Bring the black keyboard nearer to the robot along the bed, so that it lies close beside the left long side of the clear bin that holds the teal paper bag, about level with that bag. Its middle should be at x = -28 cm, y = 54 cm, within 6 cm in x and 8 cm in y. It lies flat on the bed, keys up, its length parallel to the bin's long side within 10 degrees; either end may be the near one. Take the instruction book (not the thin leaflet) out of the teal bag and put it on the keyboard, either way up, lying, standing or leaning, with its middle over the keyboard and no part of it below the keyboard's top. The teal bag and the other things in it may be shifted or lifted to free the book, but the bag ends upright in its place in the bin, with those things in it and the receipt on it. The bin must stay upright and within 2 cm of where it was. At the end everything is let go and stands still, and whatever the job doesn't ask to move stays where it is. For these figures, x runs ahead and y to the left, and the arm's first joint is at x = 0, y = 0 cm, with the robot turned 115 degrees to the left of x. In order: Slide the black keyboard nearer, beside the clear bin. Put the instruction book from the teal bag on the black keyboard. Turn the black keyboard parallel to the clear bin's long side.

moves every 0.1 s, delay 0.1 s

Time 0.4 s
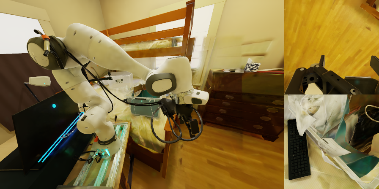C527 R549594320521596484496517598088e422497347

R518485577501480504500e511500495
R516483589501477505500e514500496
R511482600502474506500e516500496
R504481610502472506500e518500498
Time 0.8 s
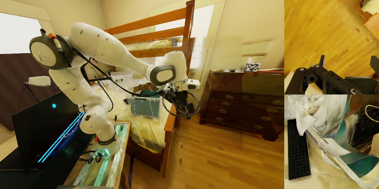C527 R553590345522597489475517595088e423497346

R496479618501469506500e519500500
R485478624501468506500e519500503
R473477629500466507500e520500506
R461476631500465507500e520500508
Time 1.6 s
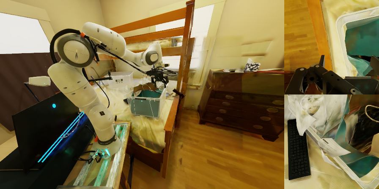C527 R533577424516599501418512557088e431497348

R403474604497463507500e511501522
R396474593497463507500e508502523
R391475581497464506500e505502523
R389476569497465506500e502502523
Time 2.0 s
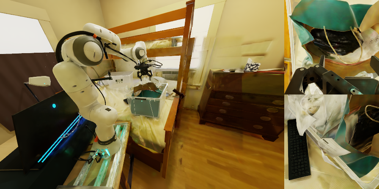C527 R501570458510599504403509521088e432497352

R389477557496467505500e499502522
R392477545496469505500e497502522
R397478535496471504500e496502521
R405480526496473504500e495502519
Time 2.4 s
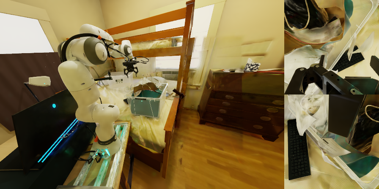C527 R465564476505600503401505487088e432498357

R415482518497476504500e494502517
R427484512497479503500e494502515
R440487507497483503500e495502513
R455489504497487502500e496502511
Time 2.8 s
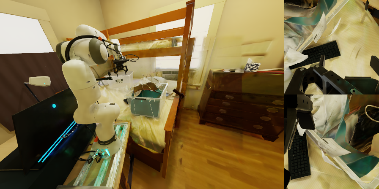C527 R437560481502600502407503464088e430498360

R471491503498491502500e497501509
R486494502498494502500e498501507
R496495502498497502500
R500496501499498502500
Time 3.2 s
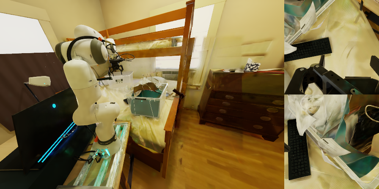C527 R428558482502600501410502456088e429498362

R499496501
R498496501
R497496501
R498497501
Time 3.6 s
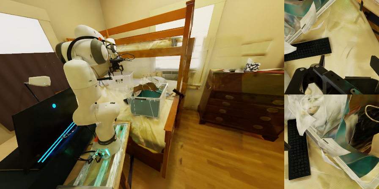C527 R428558482501600501411502455088e429498362

R499498501
hold
hold
hold
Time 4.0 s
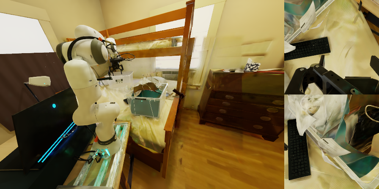C527 R428557482500600500411500454088e429498363

hold
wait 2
R498523504503499495500
R495546508506497491500
R494568513509495486500
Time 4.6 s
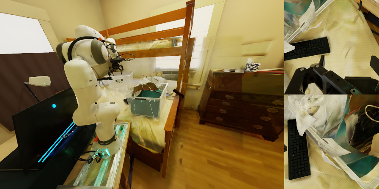C527 R427559483501600501411501453088e428498363

R493580512510495482500
R492582511511496481500
R491580509512496482500
R491577511514495483500
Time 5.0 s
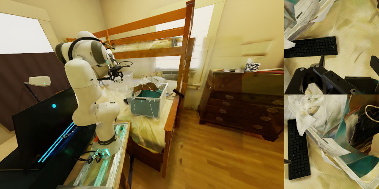C527 R425581488517598508416518449088e427499365

R491576512514494483500
R490574516515494482500
R489574519515493483500
R486573523516493483500
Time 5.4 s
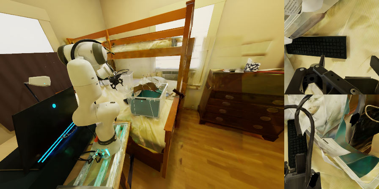C527 R424603493535592520424540448088e423501371

R485573526516492483500
R483571532516493484500
R482569538516493485500
R482560551513495489493
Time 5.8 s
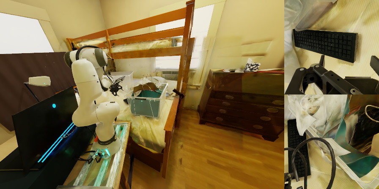C527 R422625500551579535439562451088e417507385

R482553562511497491493
R483542573509500495487
R485535579507502496493
R493535572506502497492
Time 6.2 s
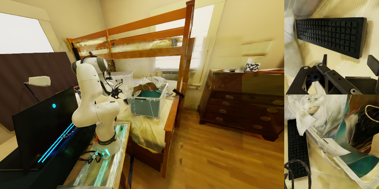C527 R419639516558570542446572456076e408520401

R499539562504503499500
R507542545
R513541532
R510530520
